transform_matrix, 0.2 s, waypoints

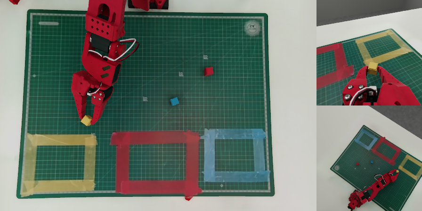R 299 -107 63, 81 -31 -49, -36 -93 -1, 17. Camera 291 23 420, -6 2 -100, -3 100 2
matrix: 0.454 -0.364 0.813 0.299 -0.183 -0.931 -0.315 -0.107 0.872 -0.006 -0.489 0.063; gripper: 0.017

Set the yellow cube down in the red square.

matrix: 0.466 -0.300 0.832 0.313 -0.152 -0.954 -0.259 -0.084 0.871 -0.006 -0.491 0.063; gripper: 0.002
